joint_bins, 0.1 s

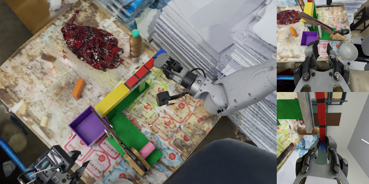R joints 3 -30 -57 -103 -118 57 46, 476 -285 152, 97 26 -1, 1 0 100, 15. L joints -23 -33 50 -107 29 -26 15, 364 107 176, 11 -84 -53, -99 -13 -1, 24. Camera 205 23 998, 25 -21 -95, -64 -77 0

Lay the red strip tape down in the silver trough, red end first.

127 128 129 128 128 127 128 0 128 128 128 128 128 128 128 53
